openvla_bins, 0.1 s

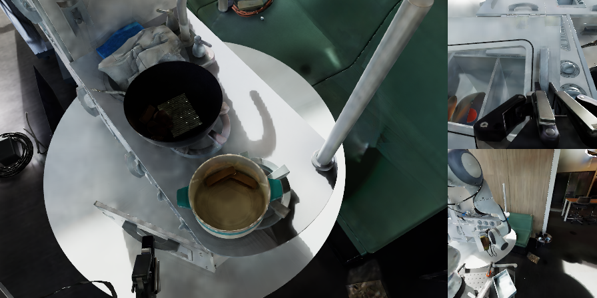R -151 190 680, -8 -84 53, -3 -53 -85, 15. Camera 805, -1 -45 -89

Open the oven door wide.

128 134 125 129 125 122 0
